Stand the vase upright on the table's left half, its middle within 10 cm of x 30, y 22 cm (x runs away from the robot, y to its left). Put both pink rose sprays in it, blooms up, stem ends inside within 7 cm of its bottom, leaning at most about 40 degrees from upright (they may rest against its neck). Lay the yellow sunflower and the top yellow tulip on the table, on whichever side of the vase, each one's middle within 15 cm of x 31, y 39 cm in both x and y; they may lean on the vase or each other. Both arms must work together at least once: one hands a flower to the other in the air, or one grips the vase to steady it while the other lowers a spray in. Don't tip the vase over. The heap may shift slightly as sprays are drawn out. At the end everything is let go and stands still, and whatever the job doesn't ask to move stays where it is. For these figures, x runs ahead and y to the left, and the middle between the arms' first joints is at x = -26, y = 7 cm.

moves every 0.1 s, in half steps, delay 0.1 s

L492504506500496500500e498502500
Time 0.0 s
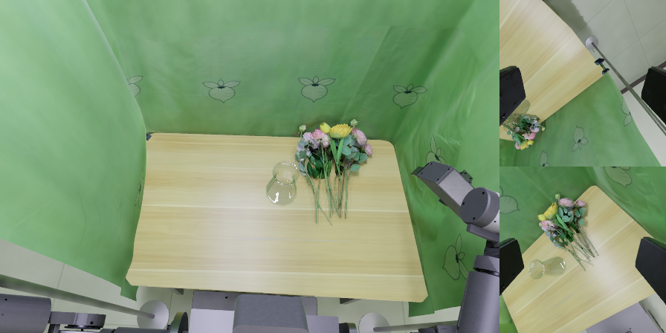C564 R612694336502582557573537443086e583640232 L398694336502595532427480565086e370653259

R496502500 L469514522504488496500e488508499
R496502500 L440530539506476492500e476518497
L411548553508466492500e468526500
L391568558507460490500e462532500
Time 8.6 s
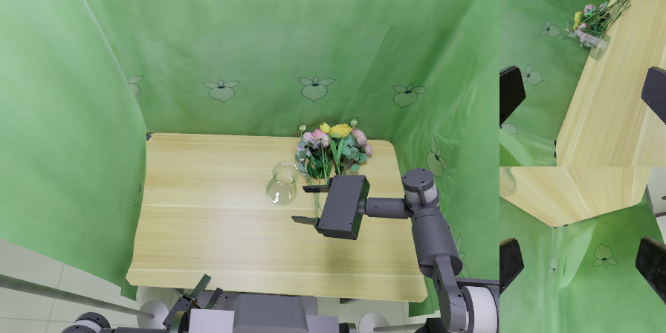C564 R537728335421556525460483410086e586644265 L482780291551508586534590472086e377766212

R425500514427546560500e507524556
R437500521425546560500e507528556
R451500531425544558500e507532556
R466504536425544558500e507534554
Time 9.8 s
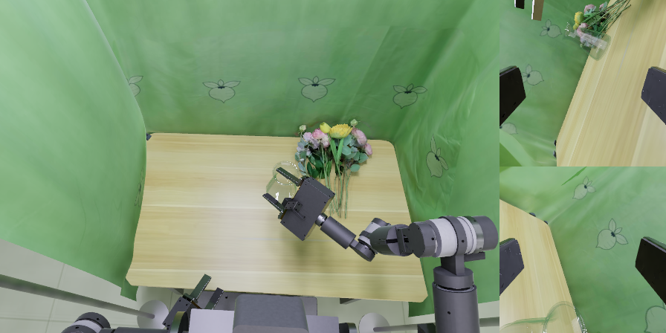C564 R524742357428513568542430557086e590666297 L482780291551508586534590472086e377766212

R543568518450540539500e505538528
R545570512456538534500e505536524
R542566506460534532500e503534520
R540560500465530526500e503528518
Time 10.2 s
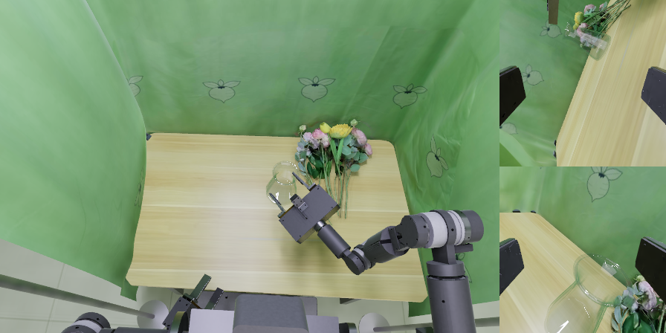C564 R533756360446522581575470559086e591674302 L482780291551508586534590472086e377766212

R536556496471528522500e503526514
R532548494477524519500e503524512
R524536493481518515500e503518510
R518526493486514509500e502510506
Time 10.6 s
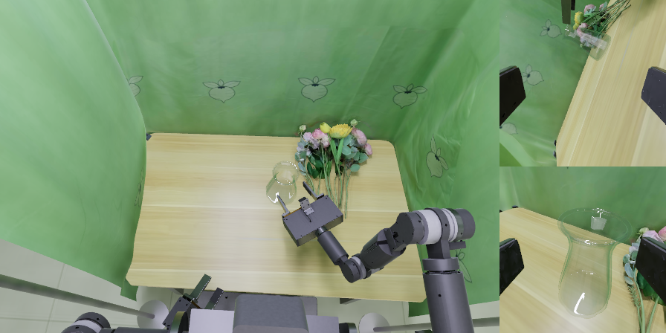C564 R540767360458531585589495546086e592679305 L482780291551508586534590472086e377766212

R510514497494508504500e500508504
R502506500e500504502
R500500500
hold
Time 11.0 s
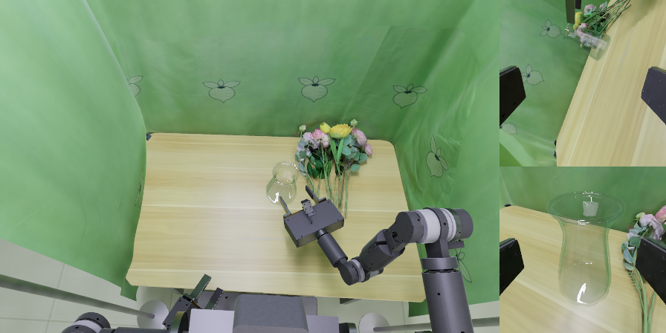C564 R542770359461534585591500542086e592681306 L482780291551508586534590472086e377766212

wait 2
R496506508e500504502
R488518533e498514506
R477528557e496524508
R472532572e495530510
R472530576e495532510
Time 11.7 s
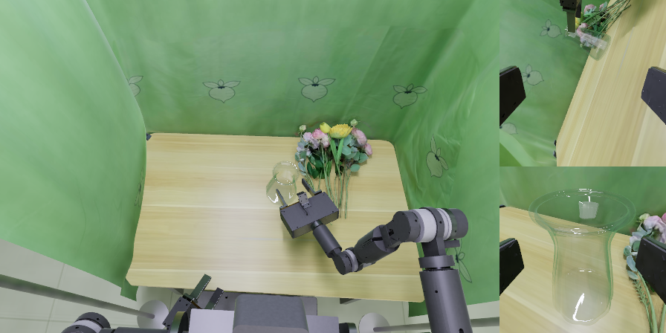C564 R539774369461534586591500541086e592684308 L482780291551508586534590472086e377766212

R477522563e494528508
R488514539e496516504
R495506512e498506502
hold
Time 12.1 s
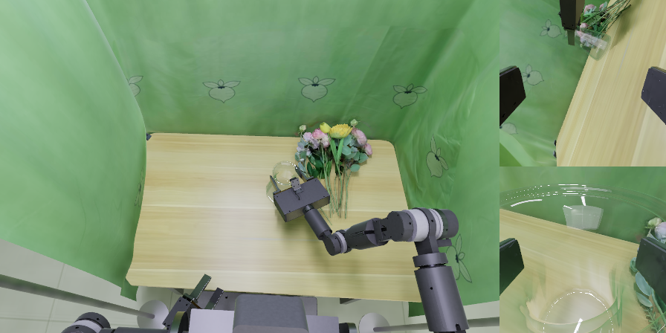C564 R536778380462533586591500541086e591689309 L482780291551508586534590472086e377766212

hold
hold
hold
R500500500500500500466
R500500500500500500466
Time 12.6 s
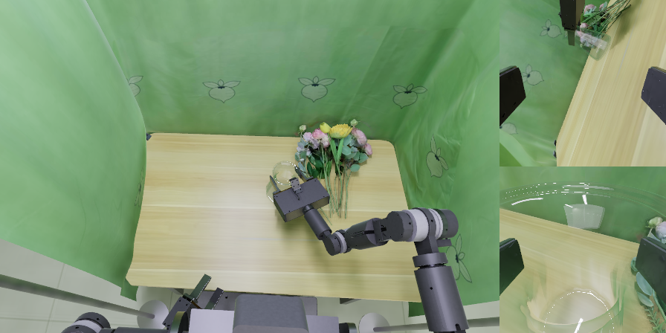C564 R535778380461534586591500541077e591689309 L482780291551508586534590472086e377766212

R500500500500500500485
R500500500500500500485
R500500500500500500485
R500488502
R500476500
R500472500
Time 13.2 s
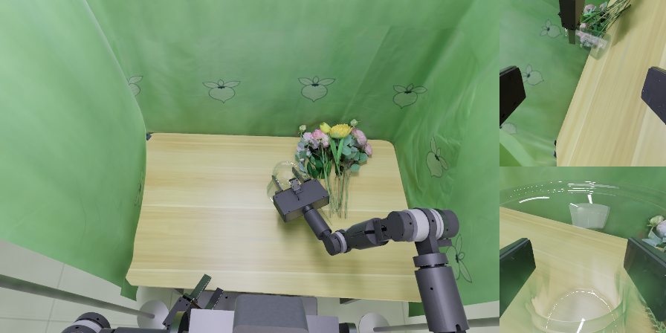C564 R535778379461535585591500541068e591688309 L482780291551508586534590472086e377766212

R500478502e522490503
R500490502e520500505
hold
hold
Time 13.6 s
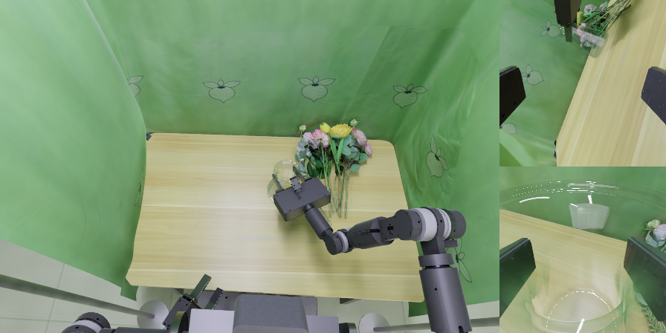C564 R535774379462535585591501541068e594686309 L482780291551508586534590472086e377766212

hold
R486500503500498502490e500504502
R450504507500490502490e498518506
R410506511498482502490e497532510
R389504518498480504490e497546514
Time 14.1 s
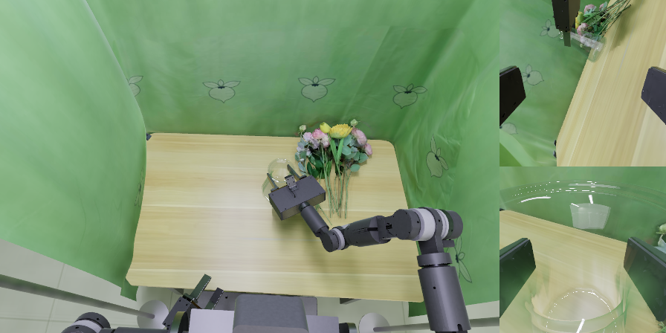C564 R528775381457535583589502545068e594689310 L482780291551508586534590472086e377766212

R385502524500480502490e495556514
R397500531500482500490e495560512
R420500538500486500490e495560510
R448506541500492500490e494554506
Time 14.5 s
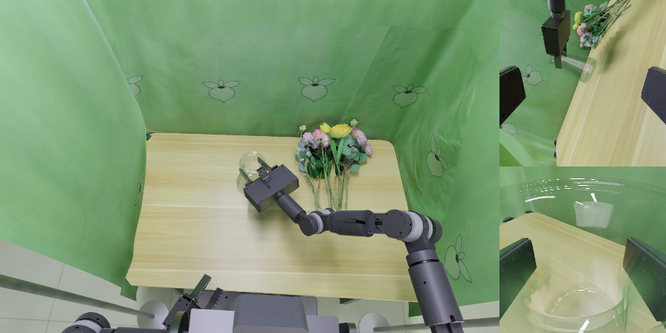C564 R505775387445535576582502558067e593700313 L482780291551508586534590472086e377766212

R472510535500496498490e496544504
R485508521e498526502
R494504506e498510500
hold
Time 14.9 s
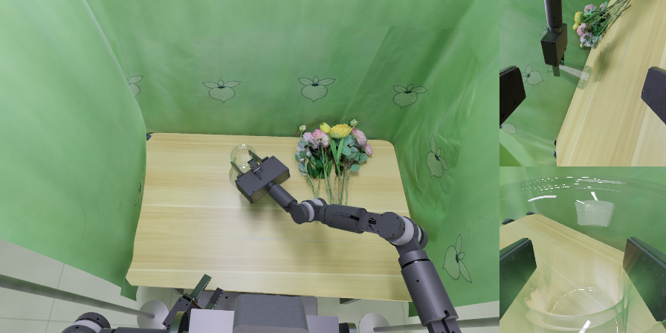C564 R499777393443535574580502560066e592708313 L482780291551508586534590472086e377766212

hold
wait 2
R500508500
R500520500
R500514500500500500520
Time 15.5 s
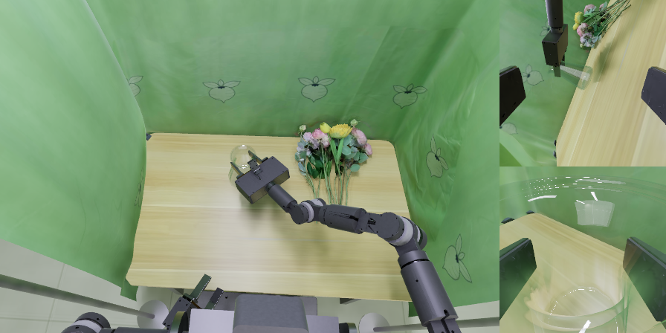C564 R499778393443535574580501560066e592709313 L482780291551508586534590472086e377766212

R500502500500500500520
R500500498500500500506
hold
hold
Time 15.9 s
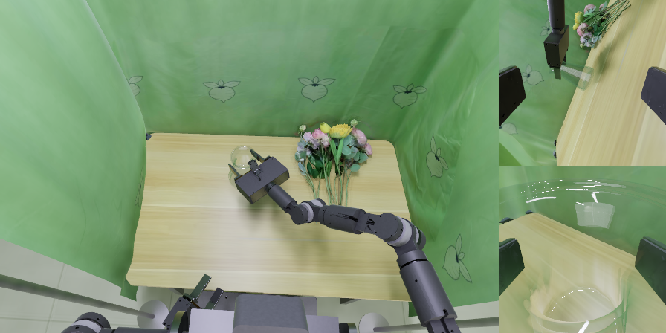C564 R499778394443534575580501560086e592710313 L482780291551508586534590472086e377766212

hold
R508498492
R513494481
R513492481
R515492485
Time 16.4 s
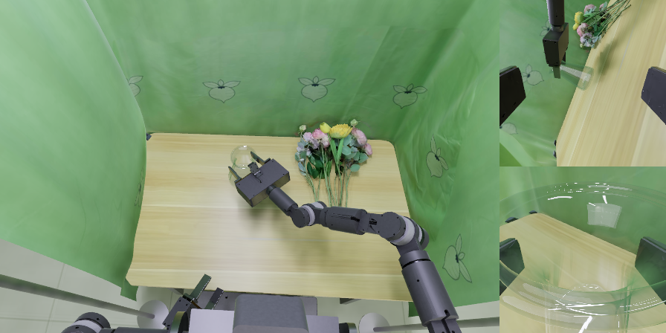C564 R500777390442534574579501561086e593708314 L482780291551508586534590472086e377766212

R511494489
R510494492
R509494490e518500503
R509496488e520502503
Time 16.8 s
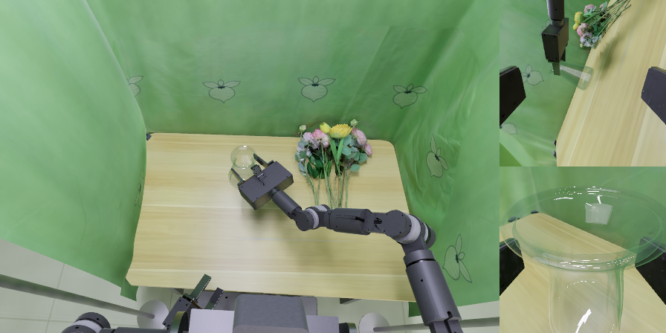C564 R502776388443534574579501561086e596706314 L482780291551508586534590472086e377766212

R509498490
R510496492
R508496492
R506496492
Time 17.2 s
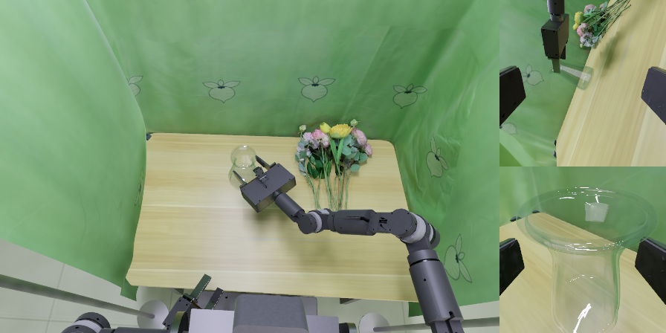C564 R504775385442534574579501561086e598705314 L482780291551508586534590472086e377766212

R508496494
R506498498
R506490494
R507480490
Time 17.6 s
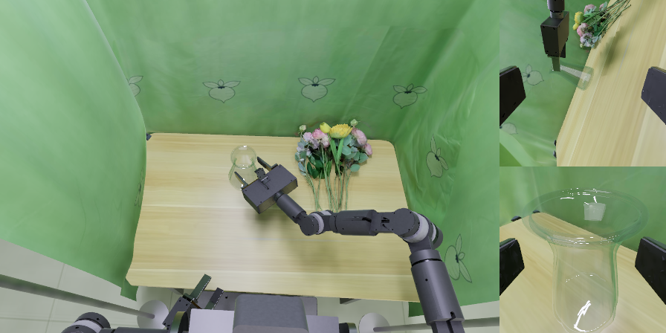C564 R505774384442534574579501561086e600704314 L482780291551508586534590472086e377766212

R509478490
R506488496
hold
hold
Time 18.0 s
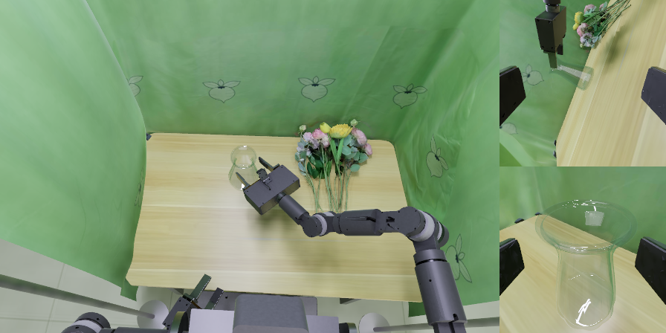C564 R506771382442534574579501561086e601700314 L482780291551508586534590472086e377766212

hold
R502504502500498496500e500496500
R508512506501496488500e498490498
R519520511505492478500e496484496
R529528517506488466500e496476494
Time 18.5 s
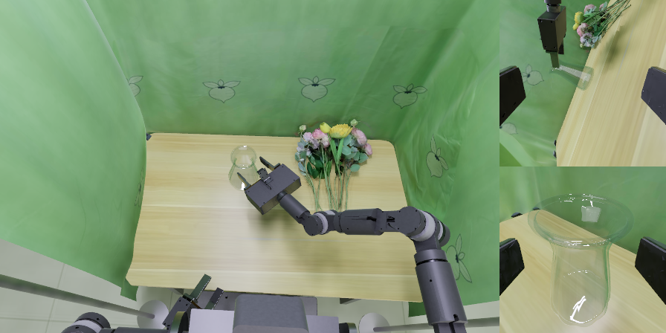C564 R508773383443537574578495563086e601699314 L482780291551508586534590472086e377766212

R541532524506484458500e494468492
R558534531506482452500e493462490
R576530536507482446500e493460488
R590520541507484444500e491458486
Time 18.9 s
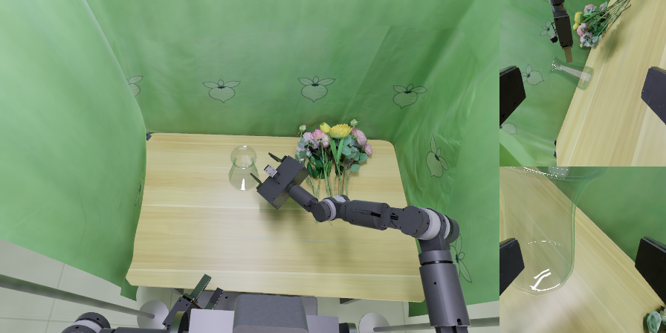C564 R519780389450553569563467570086e600692312 L482780291551508586534590472086e377766212

R604510545505484440500e491456484
R617496546503484440500e491454482
R626480546501488442500e493456480
R632466541501488442500e493456478
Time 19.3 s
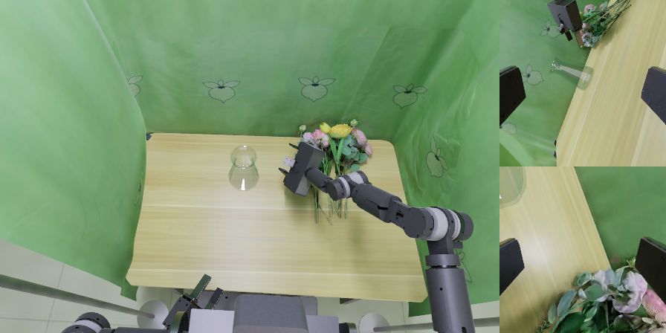C564 R543781399470569566533443575086e598682308 L482780291551508586534590472086e377766212

R628452534499490446500e493460478
R619444526496496454500e493462478
R609440520496496458500e493468480
R595442513496498466500e495472482
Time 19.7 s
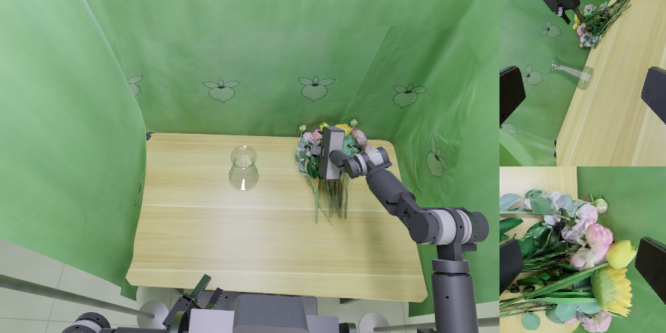C564 R571771405495578563502437578086e597674304 L482780291551508586534590472086e377766212

R576448506497498474500e497478484
R556460503497500480500e497484488
R530476500497500490500e498492494
R510490499e500496498
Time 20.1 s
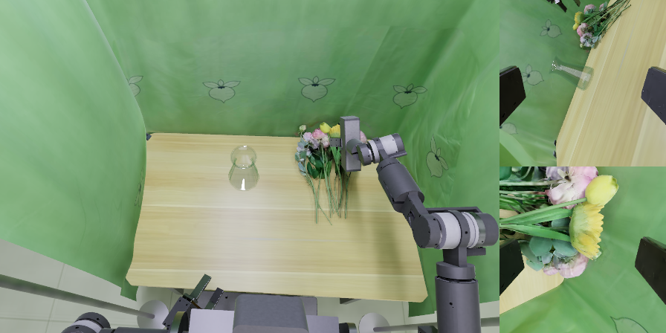C564 R586761407509579561490440579086e596670301 L482780291551508586534590472086e377766212

hold
hold
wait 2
R500506508e496510506
R501522526e499534520
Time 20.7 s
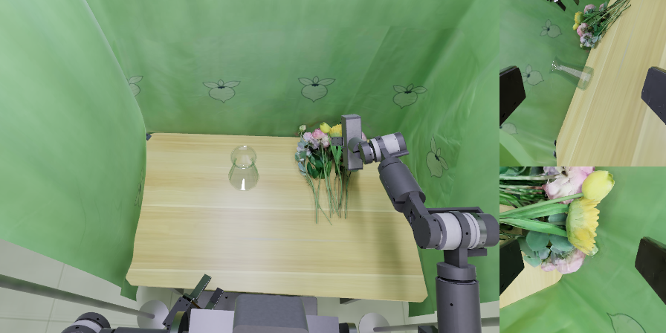C564 R587760407509579561489440579086e596671301 L482780291551508586534590472086e377766212

R500542542e504558534
R502558546e504576540
R506562542500498500500e504580534
R506554534e503570526
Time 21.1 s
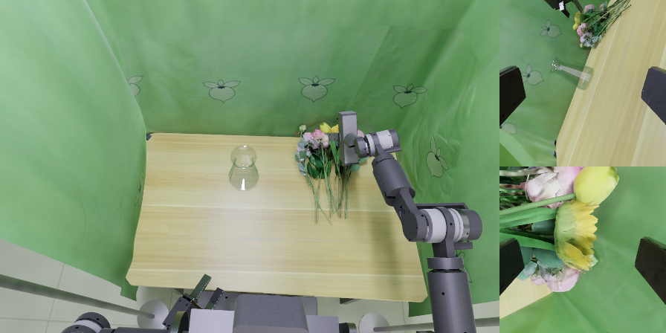C564 R586769416509578561489440579086e596682307 L482780291551508586534590472086e377766212

R503536518e503548516
R502516504e502520506
hold
hold
